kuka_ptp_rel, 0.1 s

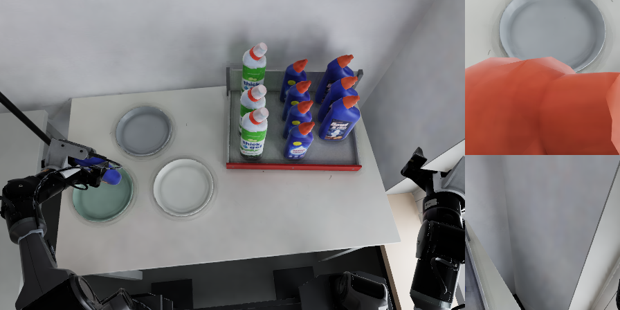R joints -24 48 -56 -12 41 12, 229 -431 345, 76 -46 -46, -52 -86 0, 93. L joints 31 82 -58 -53 53 81, 355 355 193, 64 -26 -73, -37 -93 1, 89. Camera 18 12 974, 39 -3 -92, -8 -100 0

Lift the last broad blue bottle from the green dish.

R: GRIP(93.6)
L: PTP_REL {A1 -3.42, A2 -2.11, A3 1.11, A4 1.88, A5 -2.60, A6 -4.93}
L: GRIP(64.8)
